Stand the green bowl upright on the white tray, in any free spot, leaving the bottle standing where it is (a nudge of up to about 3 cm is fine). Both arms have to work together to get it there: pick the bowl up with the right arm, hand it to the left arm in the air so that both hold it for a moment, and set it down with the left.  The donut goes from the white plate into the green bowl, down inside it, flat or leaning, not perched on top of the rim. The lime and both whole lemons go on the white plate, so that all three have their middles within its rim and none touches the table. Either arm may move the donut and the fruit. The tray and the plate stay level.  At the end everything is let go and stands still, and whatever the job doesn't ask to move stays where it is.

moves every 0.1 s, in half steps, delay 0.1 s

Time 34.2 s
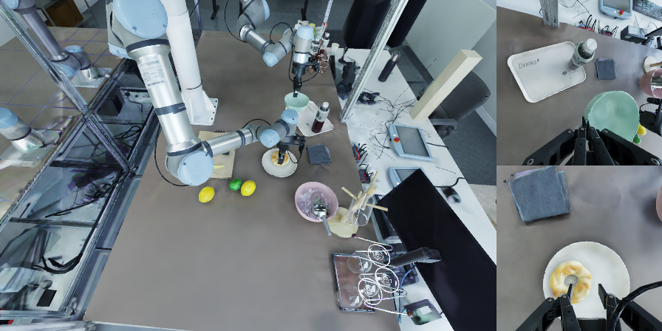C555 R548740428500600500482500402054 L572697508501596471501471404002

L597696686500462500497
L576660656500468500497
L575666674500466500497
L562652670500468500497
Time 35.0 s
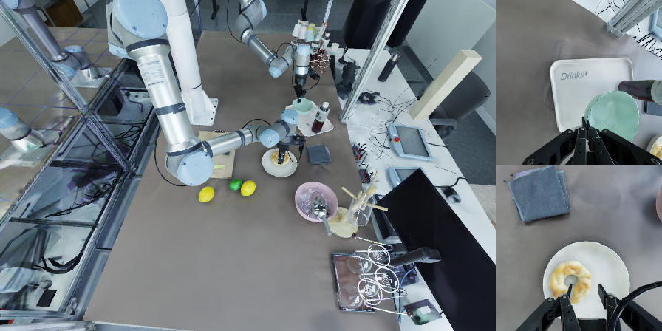C555 R548740428500600500482500402054 L588732543508596472525471408002

L507516524
L504510514
L502506510
L502504506
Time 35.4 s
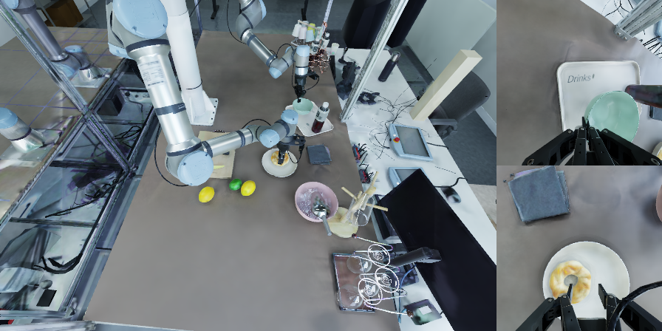C555 R548740428500600500482500402054 L588733545508596472526471408002

hold
hold
hold
hold
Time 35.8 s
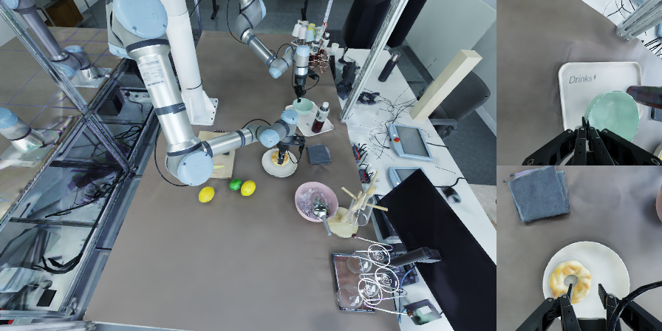C555 R548740428500600500482500402054 L588734546508596472527471408002

hold
R502508500500492500500 L500504498
R504512500500486500500 L500510498
R506518500500480500500 L502514498
R506518502500478500500 L502514496
R506518502500482500500 L500514492
R504518502500488500500 L498514492
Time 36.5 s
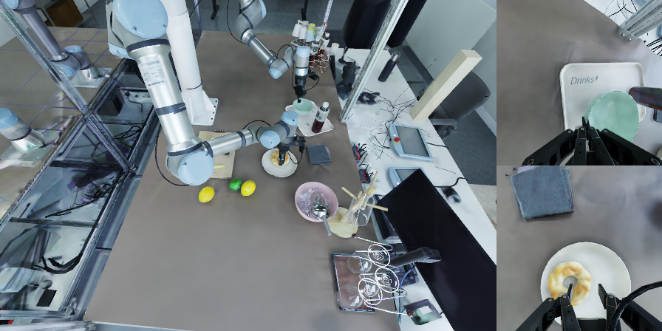C555 R548742428500600500489500401054 L589735547508596472527471408002

R502516502500492500500 L496514492
R500516502 L496512492
R500514502 L496512492
R500514502 L496510492
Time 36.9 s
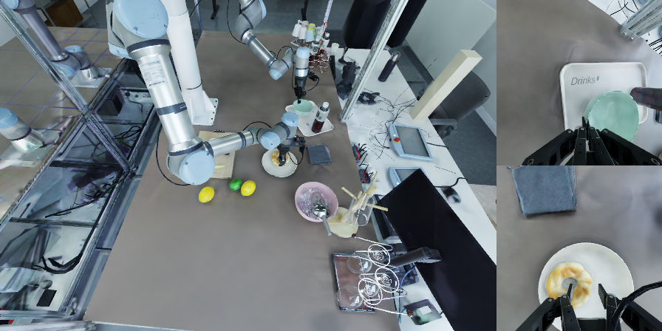C555 R548744428500600500492500400054 L589737547508596472527471408002

R500512502 L496510490
R500510502 L496508490
R500510502 L496508490
R500510502 L496508492
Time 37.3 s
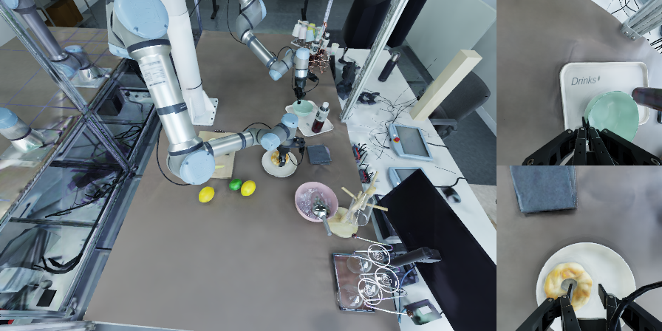C555 R548745428500600500493500400054 L589738547508596472527471408002

R500510502 L494508492
R500508502 L494508492
R500508502 L494506492
R500508502 L496506490
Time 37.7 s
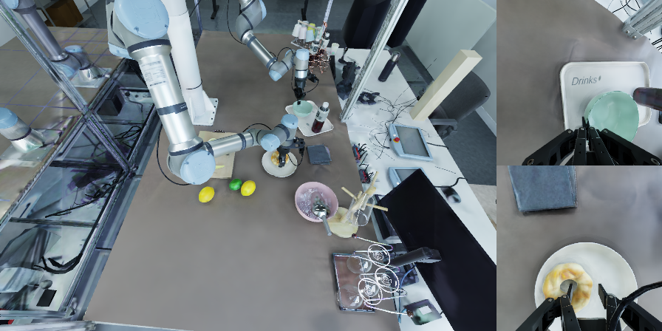C555 R548746428500600500493500400054 L589739547508596472527471408002

R500508502 L496506490
R500508504 L496506490
R500508504 L496506492
R500508504 L496506492
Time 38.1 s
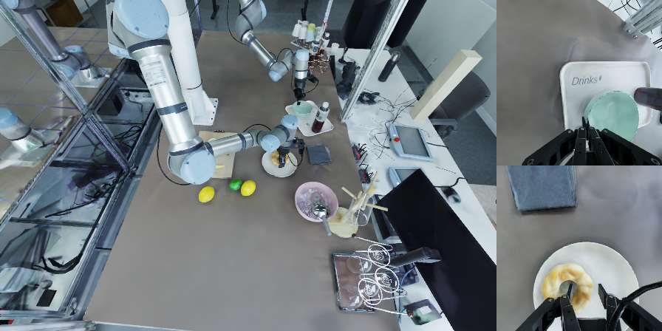C555 R548747428500600500493500400054 L589740547508596472527471408002

R500506502 L496504492
R500504502 L496502492
L496500490
L496500490
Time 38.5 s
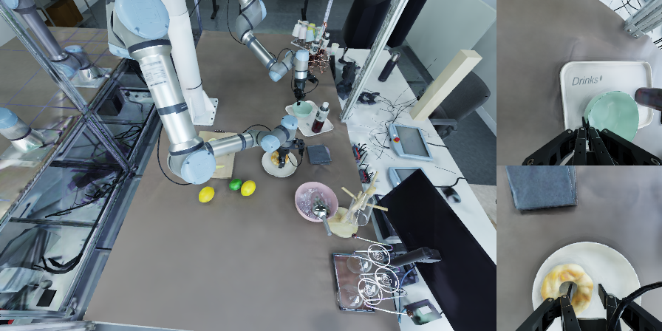C555 R548748428500600500493500400054 L589741547508596472527471408002

L496500492
L496500494
L498500496
hold
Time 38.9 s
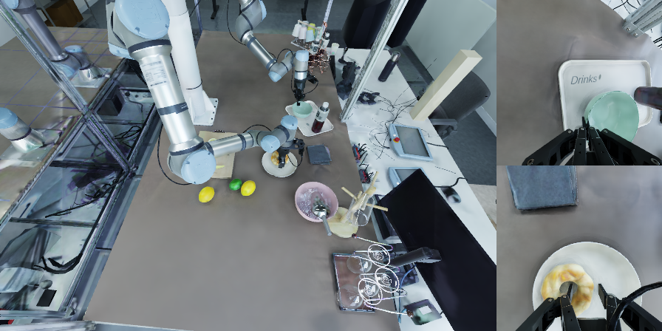C555 R548748428500600500493500400054 L589741546508596472527471408002

hold
hold
hold
hold
R500500500500500500460 L500500502500500500527
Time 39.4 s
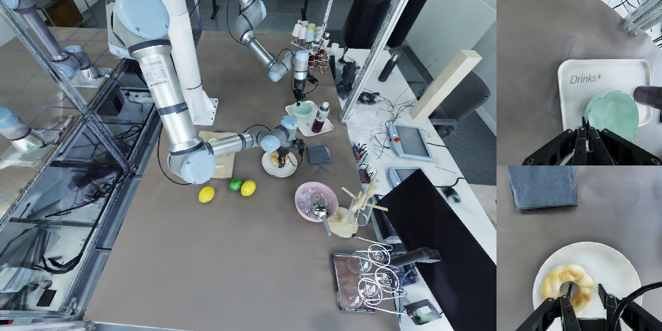C555 R548748428500600500493500400054 L589741545508596472526471408002

R500498500500500500460 L500500502500500500527
R500498500500500500460 L500500502500500500527
L500498502500500500527
R500498500500500500460 L500498502500500500520
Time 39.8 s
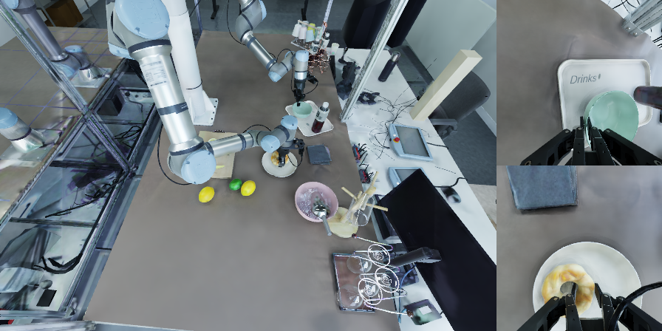C555 R548748428500600500493500400026 L589741545508596472526471408028

R500498500500500500474
R500484500500500500475 L500486508
R502470502500500500475 L498472512
R513446520496486494475 L497444526
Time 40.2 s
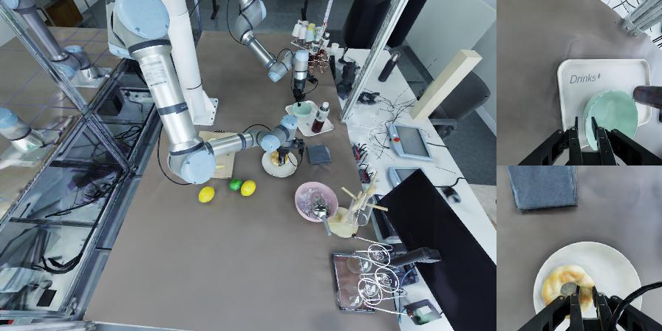C555 R548746428500600500493500400026 L588739546508596472526471408030

R525426537492470490490 L495418540
R540408569488456484490 L490402574500508500500
R555392595486446482490 L489392606500514500500
R563386616483442480490 L485390632500520500500
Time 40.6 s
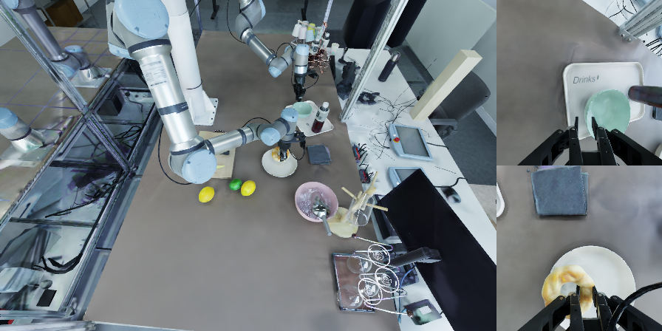C555 R552738434504600497506496400026 L587730551508596472525471408030

R567384630483438480490 L484390648500524500500
R553412603488452484490 L487416618500520500500
R555412607488452484490 L487418622500522500500
R557412611488450484490 L485416626500522500500
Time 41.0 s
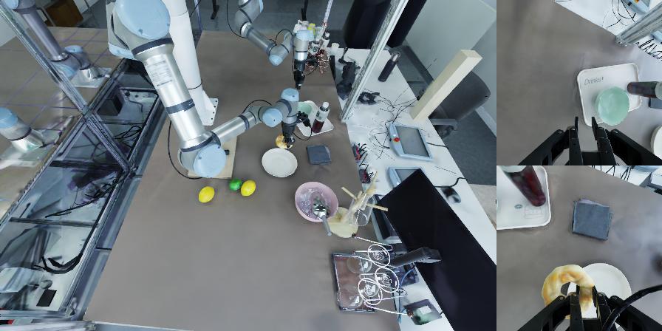C555 R560724449514599492530488405025 L586717569505596471515471406030

R563404622486446482490 L486408640500524500500
R570398634484442482490 L484400650500526500500
R555420607488454486490 L487422618500520500500
R555418609488452486490 L487420620500520500500
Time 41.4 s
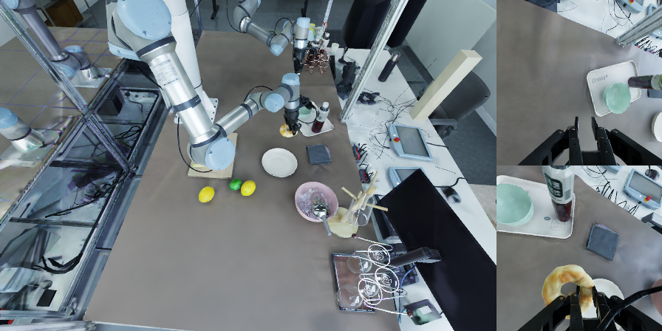C555 R567714462522597491547481414025 L584708584502596471507471405030

R557416615488450484490 L487416626500522500500
R561412618486446482490 L485412632500524500500
R565410624483442480490 L486408638500524500500
R551432595488454484490 L489430606500518500500
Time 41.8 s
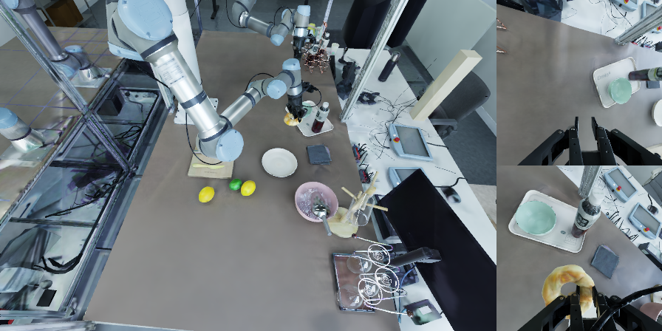C555 R574704475530595491563473427025 L582698599499596471498471404030

R534454565490468490490 L492452572500512500500
R519474538494482494490 L495474540500506500500
R509488520498490498490 L499486520
R504496510 L500494510
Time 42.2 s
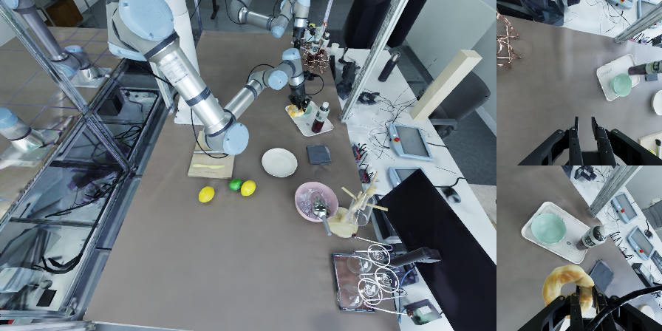C555 R578698483535593492570468437025 L581692607498596471494471404030

R502500504 L502496504
hold
hold
hold
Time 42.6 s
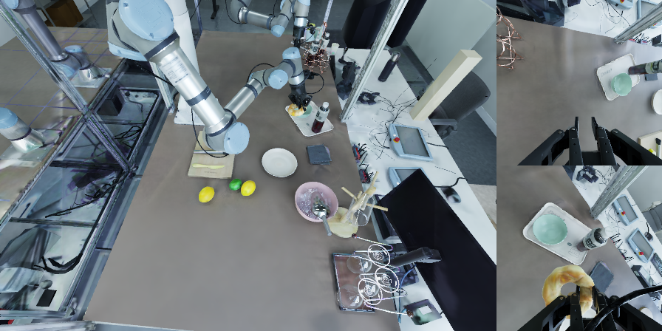C555 R578698483535593492571468438025 L582692608498596471493471404030

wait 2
R504504504
R519516522
R537534547498498498490
R558554581498494498490
R575574612496492496490
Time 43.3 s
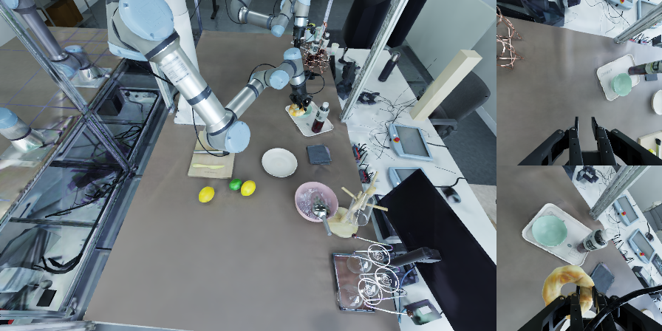C555 R582702488536593492571467438025 L582692608498596471494471404030

R586588636496488496490
R588598654496488496490
R582600664496486496490
R572596664496486496490
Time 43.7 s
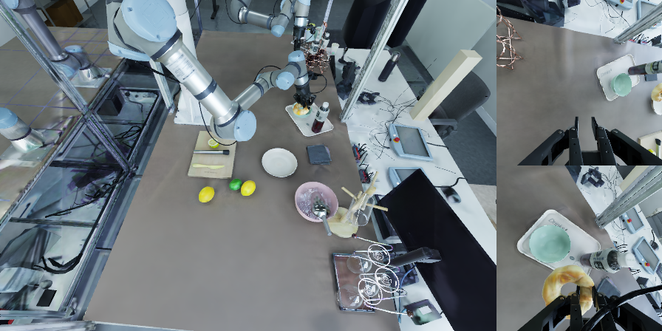C555 R593713505538592492574465442025 L582692608498596471494471404030

R560586656496486496490
R546574641498488496490
R531560617498490496490
R520544587498492498490
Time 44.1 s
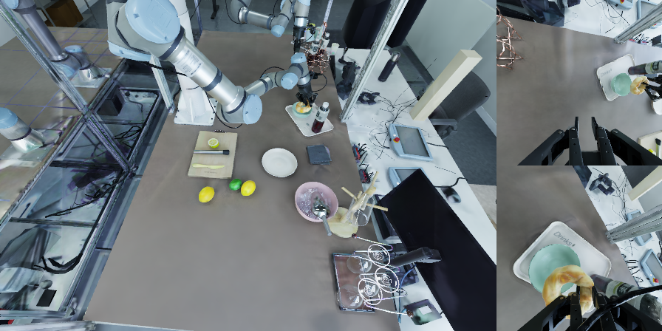C555 R599722521539592493576463446025 L582692608498596471494471404030

R512528558
R505516536
R501508520
R498504512
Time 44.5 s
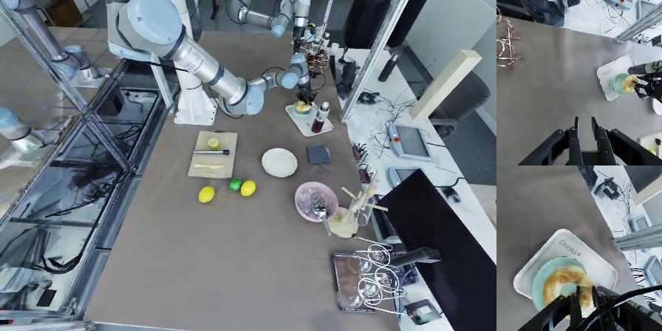C555 R600725527540591493577463448025 L582692608498596471494471404030

R498502506
R498500504
hold
hold
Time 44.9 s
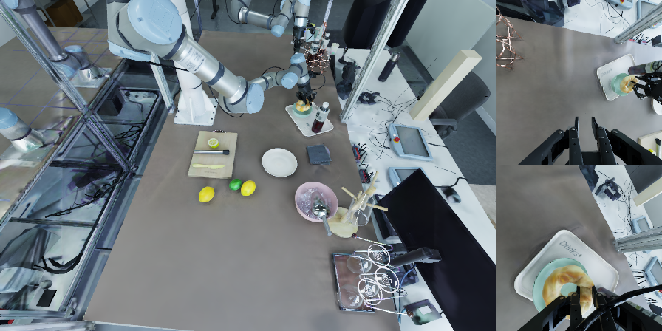C555 R600725528540591493577463448025 L582692608498596471494471404030

R500508498
R500518496
R500524496
R500528496
R500528496
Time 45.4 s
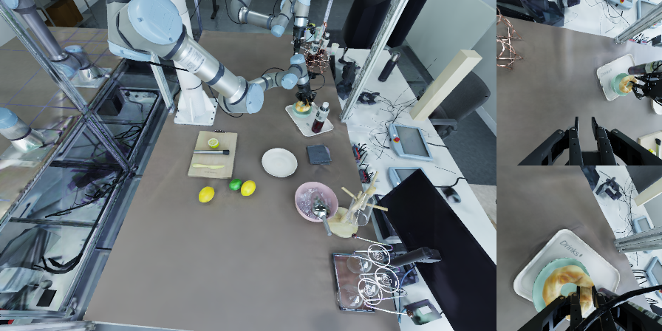C555 R600727528540591493577463448025 L582692608498596471493471404030

R500526498
R500524498
R500522498
R500522498
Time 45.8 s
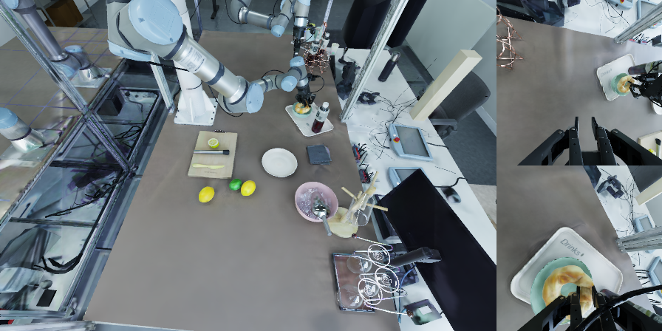C555 R600731528540591493577463448024 L582692608498596471493471404030

R500520498
R500518498
R500516498
R502514500
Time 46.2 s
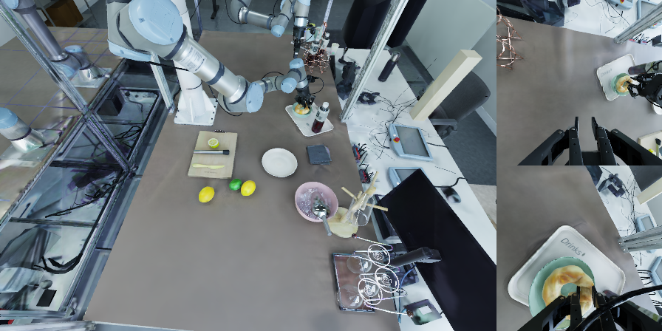C555 R600733528540591493577463448024 L582692608498596471493471404030

R502512500
R502512500
R500510498
R500510498
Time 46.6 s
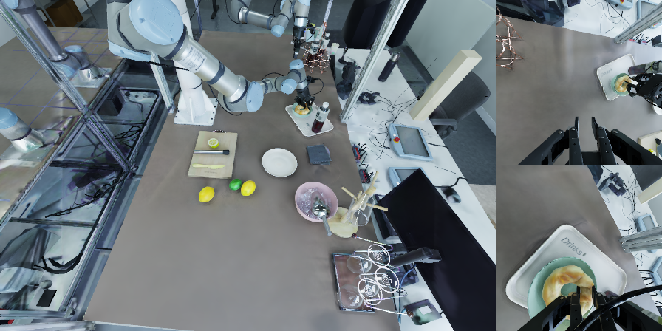C555 R600734528540591493577463448024 L582692608498596471493471404030

R500510498
R500508498
R500508500
R500508500
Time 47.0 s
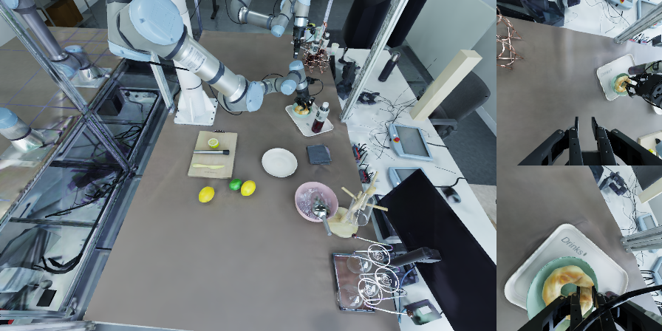C555 R600735528540591493577463448024 L582692608498596471493471404030

R502508500
R502508498
R502508498
R500508498
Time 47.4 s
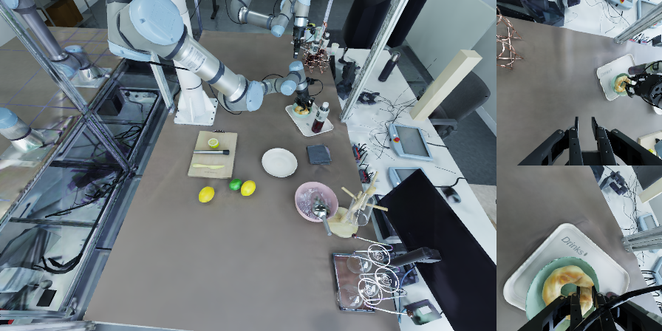C555 R600736528540591493577463448024 L582692608498596471493471404030

R500508498
R500506498
hold
hold
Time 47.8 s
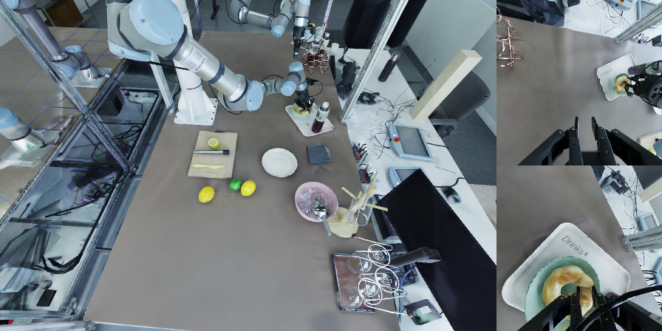C555 R600737528540591493577463448024 L582692608498596471493471404030

hold
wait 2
R500498500500500500540
R500498500500500500540
R498484500500500500540
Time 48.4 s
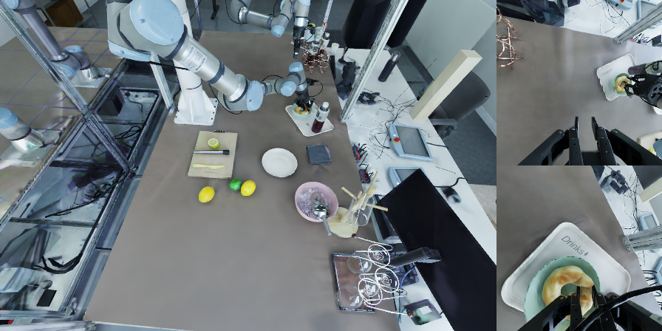C555 R600737528540591493577463448024 L582692608498596471493471404030

R494470500500500500540
R480450487502504502540
R465434471502508506540
R445416445504512510527
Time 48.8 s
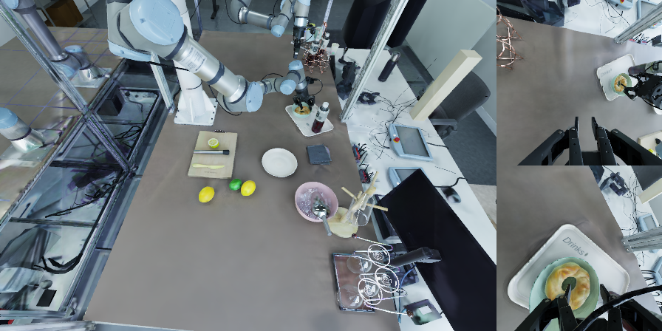C555 R598732527539592494577464447068 L582692608498596471493471404030

R428402426504516514524
R414396410506518516517
R405392400506518516500
R399392395506518518500
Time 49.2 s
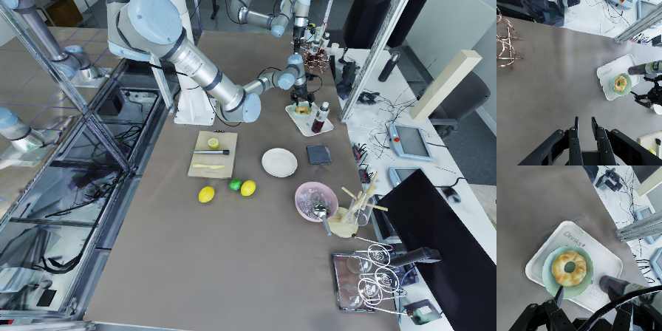C555 R589722520534594494575469442088 L582692608498596471493471404030

R422418416504514512500
R420418416504514514500
R418418412504514514500
R409410404504516514500
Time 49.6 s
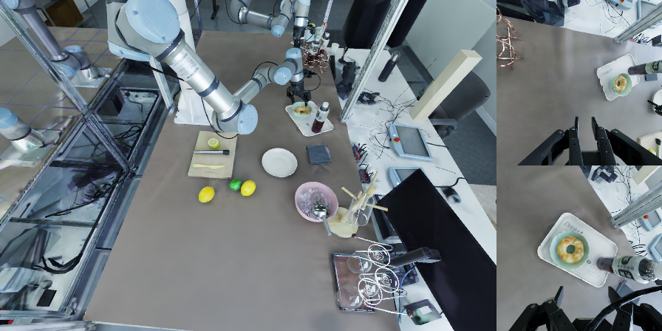C555 R579711510528596494573475437088 L582692608498596471493471404030

R403404397506518516500
R399400393506518516500
R395398391506520518500
R395398389506520518500
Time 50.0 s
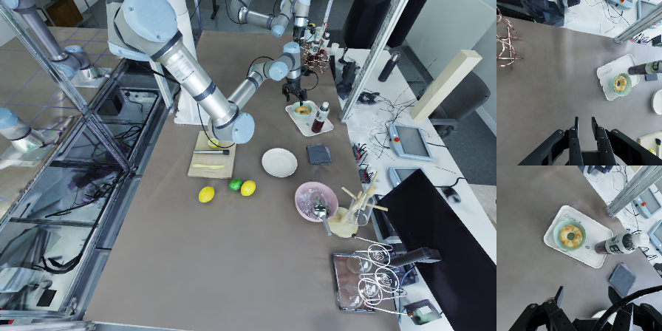C555 R567700498521598495570481431088 L582692608498596471493471404030

R420422414504514514500
R420422414504514512500
R418422412504514512500
R409414404506516514500
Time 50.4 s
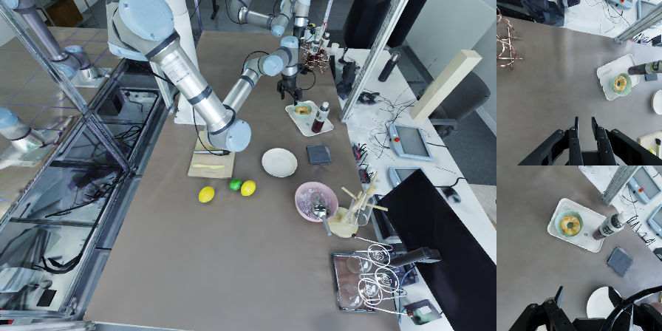C555 R557690487514599496566487426088 L582692608498596471493471404030

R401406397506518516500
R395402393506518516500
R393400391506518518500
R397404395506518518500
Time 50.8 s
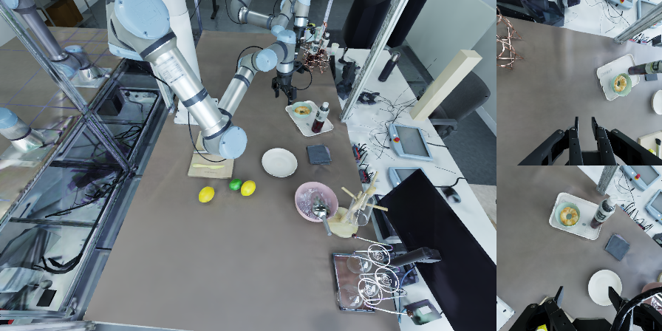C555 R545678475508600497562493422088 L582692608498596471493471404030

R401408399506518518500
R426432424504514514500
R451454447504510508500
R471474469502506504500
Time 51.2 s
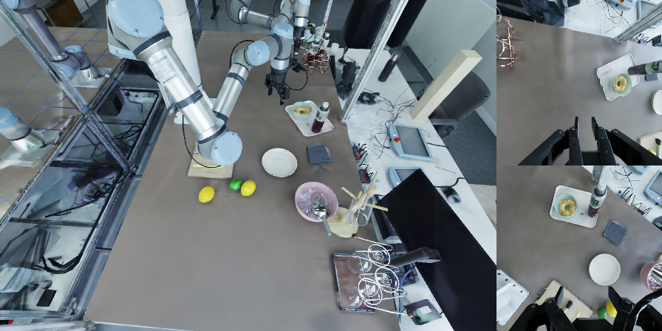C555 R534668464501600500556499417088 L582692608498596471493471404030

R486488484
R494494490
R498496494
R500498496
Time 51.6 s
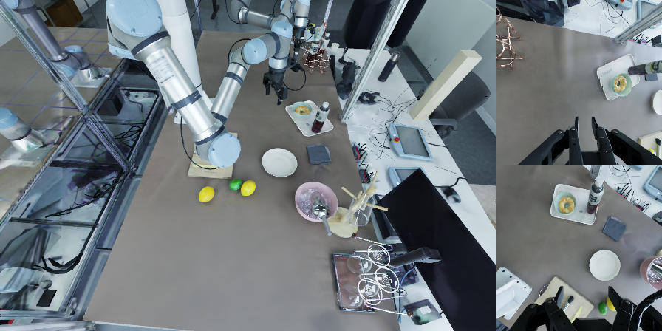C555 R532667462500600500555500417088 L582692608498596471493471404030

hold
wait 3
R500506500
R498520494
R494542486
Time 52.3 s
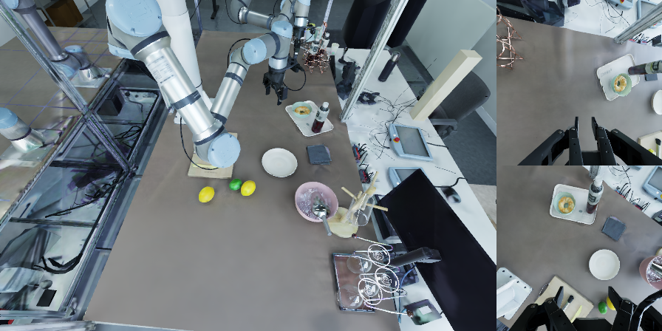C555 R532667462500600500555500417088 L582692608498596471493471404030

R487570476
R477600465498500502500
R467628451
R454650437496500502500
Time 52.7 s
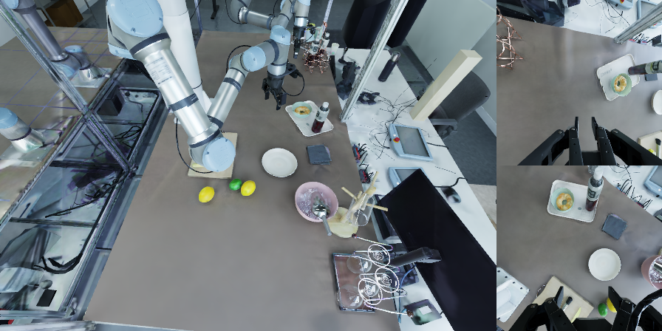C555 R530678458500600500555500417088 L582692608498596471493471404030

R440670424
R424682410
R405690396496498500500
R387690383
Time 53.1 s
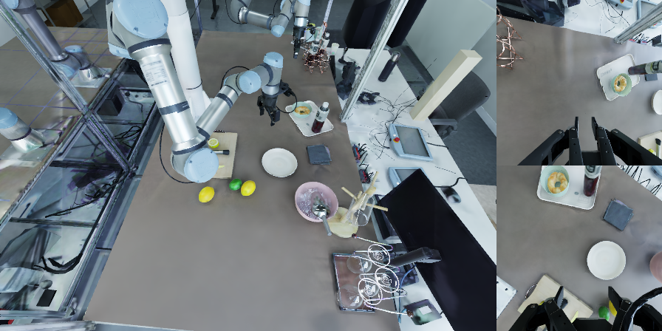C555 R524696449500600498555499417088 L582692608498596471493471404030

R369684369
R393638397
R381628389
R369616379
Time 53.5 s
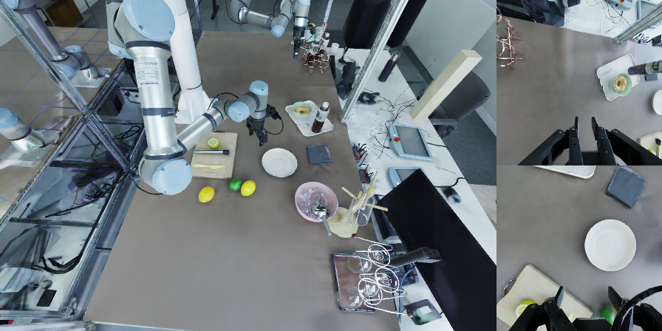C555 R510716435500600497556498417088 L582692608498596471493471404030

R350612360
R334602344
R324584335
R322562333
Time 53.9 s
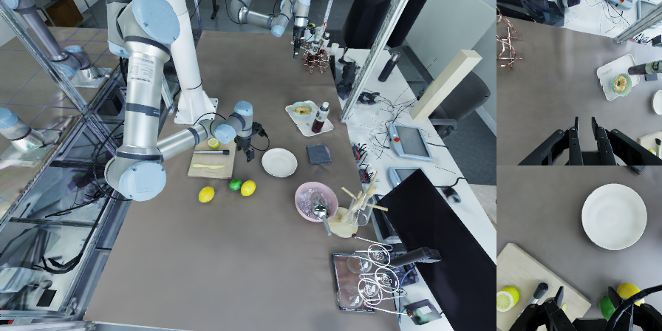C555 R492730418500600497556498417088 L582692608498596471493471404030

R326536335
R334514338502500500500
R346494348
R360478360504500500500
